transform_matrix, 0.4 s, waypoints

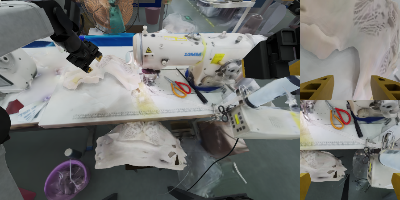R 269 -274 314, 49 0 -87, -2 -100 0, 94. L 536 181 127, 44 -6 -89, 67 -64 38, 41. Camera 116 -9 459, 55 -9 -83, -9 -99 5
right matrix: 0.874 -0.016 0.486 0.269 -0.015 -1.000 -0.005 -0.274 0.486 -0.003 -0.874 0.314; gripper: 0.094
left matrix: 0.591 0.673 0.445 0.536 0.769 -0.636 -0.058 0.181 0.244 0.377 -0.894 0.127; gripper: 0.041

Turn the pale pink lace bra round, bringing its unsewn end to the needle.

left matrix: 0.405 0.785 0.469 0.591 0.901 -0.431 -0.057 0.163 0.158 0.446 -0.881 0.086; gripper: 0.040
